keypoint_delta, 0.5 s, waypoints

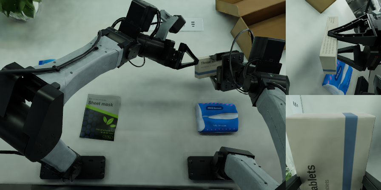R 213 597 297, -31 75 59, 9 64 -76, 60. L 111 548 302, 87 49 0, 40 -70 -59, 97. Camera 717, -1 95 32, 100 1 0

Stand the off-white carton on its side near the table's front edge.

R578471445571590424572521400 L501450499501489494507495505
